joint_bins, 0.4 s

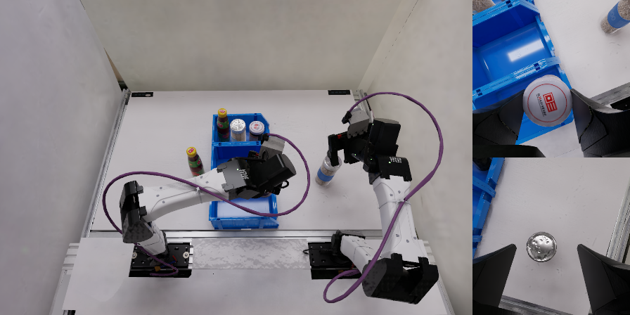R joints -9 58 59 -40 -18 -19, 291 -308 224, 77 19 -61, 29 -95 7, 88. L joints -72 95 93 -52 -33 -41, 193 -54 221, 67 -28 -69, -37 -93 3, 62. Camera -167 20 950, 51 2 -86, 0 -100 -3

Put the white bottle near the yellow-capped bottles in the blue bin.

127 129 127 124 128 128 255 128 128 128 128 128 129 63
